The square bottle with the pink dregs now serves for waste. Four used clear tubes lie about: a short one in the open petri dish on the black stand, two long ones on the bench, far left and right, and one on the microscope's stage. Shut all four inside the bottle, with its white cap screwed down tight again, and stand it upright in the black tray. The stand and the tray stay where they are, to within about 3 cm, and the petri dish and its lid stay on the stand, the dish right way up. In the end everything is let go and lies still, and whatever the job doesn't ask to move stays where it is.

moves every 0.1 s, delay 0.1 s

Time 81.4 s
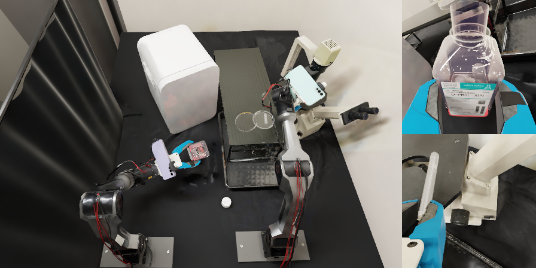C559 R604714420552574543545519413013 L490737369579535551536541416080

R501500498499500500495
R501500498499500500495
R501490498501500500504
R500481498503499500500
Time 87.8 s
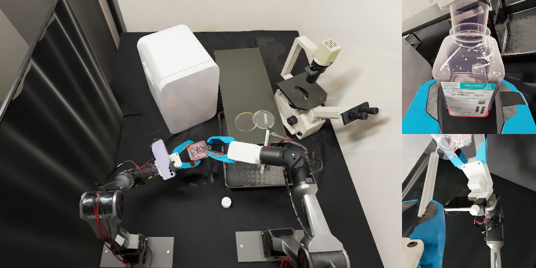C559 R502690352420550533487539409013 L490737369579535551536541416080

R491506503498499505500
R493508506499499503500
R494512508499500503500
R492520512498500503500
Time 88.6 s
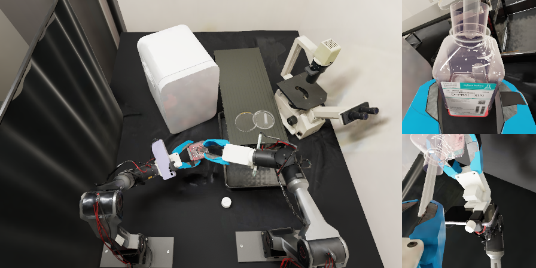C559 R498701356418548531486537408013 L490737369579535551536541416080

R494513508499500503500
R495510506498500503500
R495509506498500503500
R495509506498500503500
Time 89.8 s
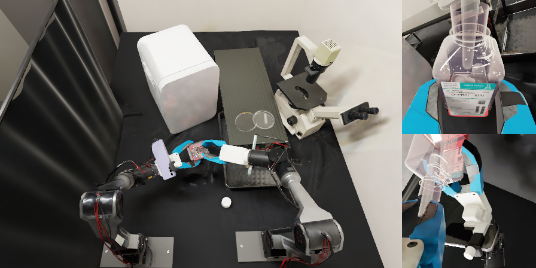C559 R497711361418547532485537408013 L490737369579535551536541416080

R497500501498499502500
R497500501498500502500
R496500500498500502500
R497499500
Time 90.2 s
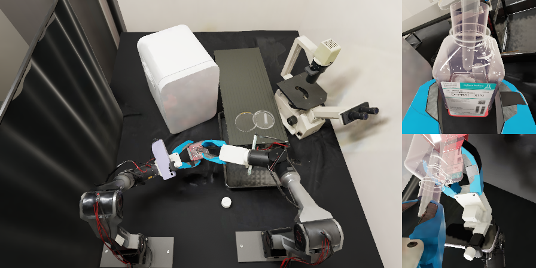C559 R496712361418547532485537408013 L490737369579535551536541416080

R498499500
R498498500
R499498500
R499498499
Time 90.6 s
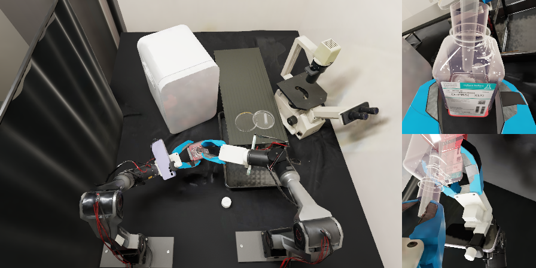C559 R496712362418547532485536408013 L490737369579535551536541416080

R499498499
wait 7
R500500500500500500521
R500500500500500500521
R500500500500500500512
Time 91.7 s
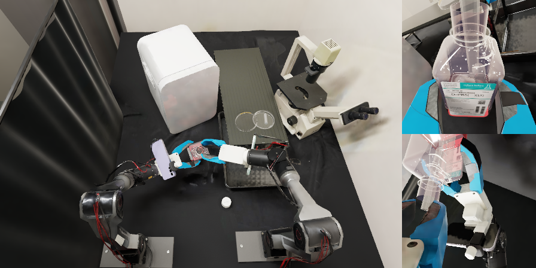C559 R496712361417547532485535408027 L490737369579535551536541416080

hold
hold
hold
hold
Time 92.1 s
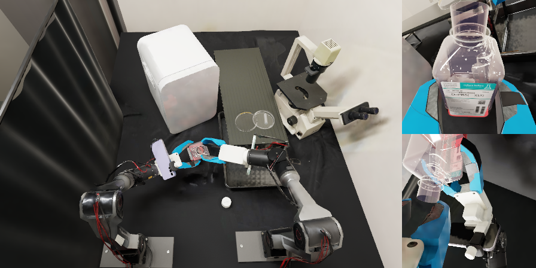C559 R496712361417547532485535408033 L490737369579535551536541416080

R509489495
R519478490
R517480491
R524486503498506498496
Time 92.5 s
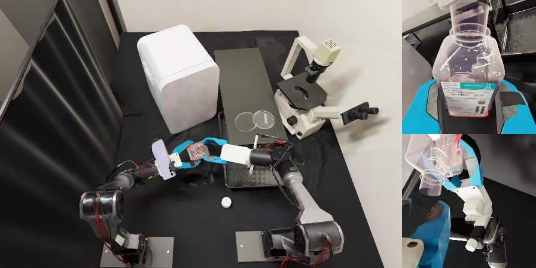C559 R498708360417546531485534407033 L490737369579535551536541416080

R531493515495512496500
R530495517494513496500
R532497520493515496500
R535497524493517496500
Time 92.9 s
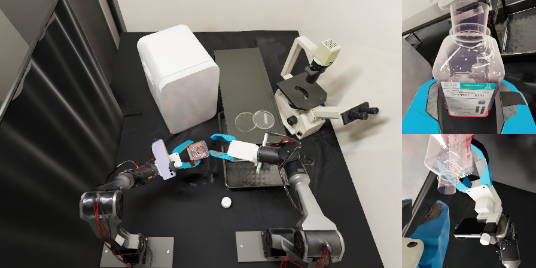C559 R506705363421550536476529407030 L490737369579535551536541416080

R530498521495515496500
R533498524495517496500
R538497526494519495500
R534497524496517496500
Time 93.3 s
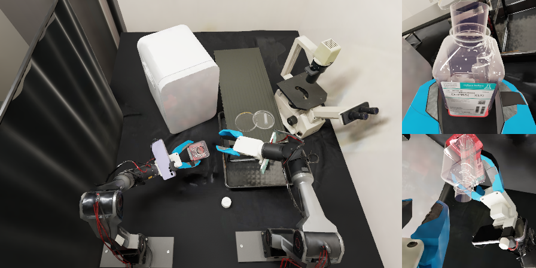C559 R514705368428556542464522409030 L490737369579535551536541416080

R537497526495518496500
R540497527494520496500
R535497523496517497500
R538500525495519497500 L500500498497496497490
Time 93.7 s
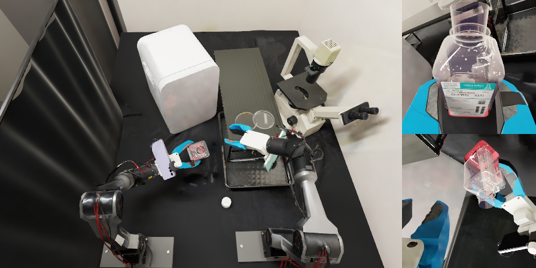C559 R524703374439561549449516416030 L490737369579535551536541416080

R541501527494520496500 L501500496494492493490
R534500523495517496500 L501501495495492494490
R536500524495518496500 L502501495497495496490
R539500525495520496500 L501499497
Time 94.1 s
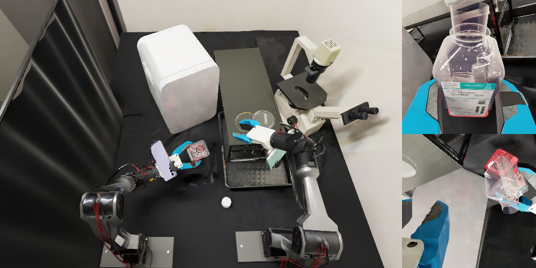C559 R534703379450567554435511425030 L490738369577533554544535417080

R543500527493523496500 L501499497
R544501528493525496500 L501499496
R543503526493525496500 L502499496
R541505524493524496500 L502499496
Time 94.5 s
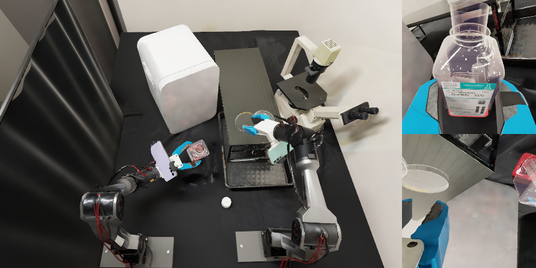C559 R547703387466574559419508443030 L490738369576533556545534418080

R539506522493524496500 L501499498
R537506521493523496500
R527505515496517496500
R524505513497515496500
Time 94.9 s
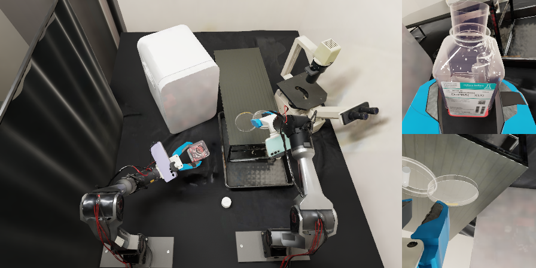C559 R559706392484580557407506465030 L490738368576533555545534417080

R522505512497514496500
R521504512497514497500
R518502510499511497500
R515501509499509497500
